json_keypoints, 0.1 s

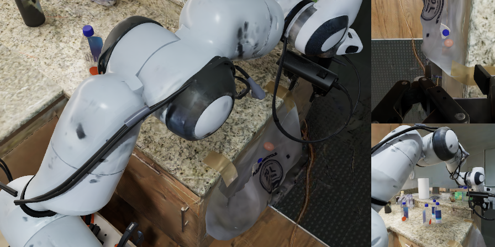R 705 -116 107, 0 0 -100, 0 100 0, 60. Camera -9 -287 882, 45 37 -81, 64 -77 0
{"arm": {"points": [705.6, -115.6, 227.3, 705.1, -155.7, 107.4, 704.9, -75.7, 107.3]}}

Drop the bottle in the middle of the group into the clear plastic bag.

{"arm": {"points": [702.7, -106.0, 235.4, 702.2, -146.4, 115.5, 702.1, -66.1, 115.4]}}
